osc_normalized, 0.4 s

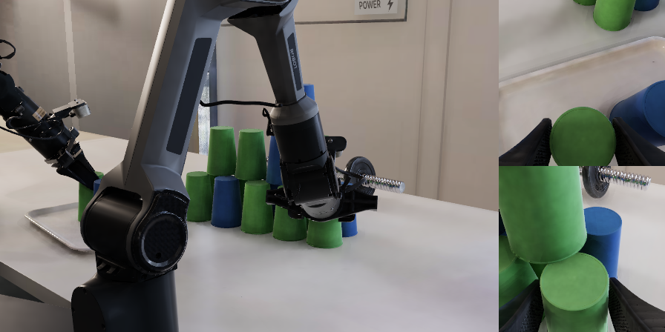R 429 -214 60, 78 45 -44, 50 -87 0, 49. L 240 165 80, 58 -29 -76, -44 -90 0, 45. Camera -298 -728 321, 71 67 -21, 68 -73 0

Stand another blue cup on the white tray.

[0.000, 0.000, 0.000, 0.000, 0.000, 0.000, 0.10, -0.003, 0.001, 0.168, 0.011, 0.012, -0.004, -0.21]
